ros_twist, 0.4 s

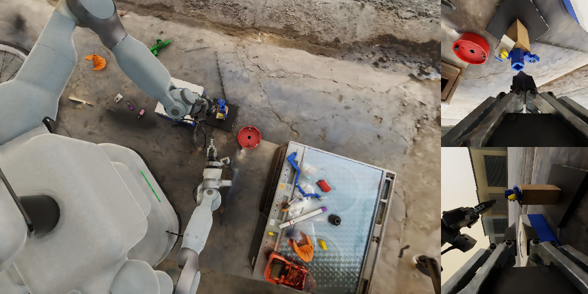R 385 41 146, 58 81 -9, 0 -11 -99, 11. L 473 127 201, 50 -8 -86, 16 99 0, 0. Camera 319 -126 1253, 6 9 -99, 83 -56 0

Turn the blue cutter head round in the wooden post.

right_twist: {linear: {x: 0.000, y: 0.000, z: 0.000}, angular: {x: 0.00, y: 0.00, z: 0.00}}
right_gripper: {position: 0.011}
left_twist: {linear: {x: 0.002, y: -0.002, z: -0.001}, angular: {x: 0.00, y: 0.00, z: 0.00}}
left_gripper: {position: 0.000}
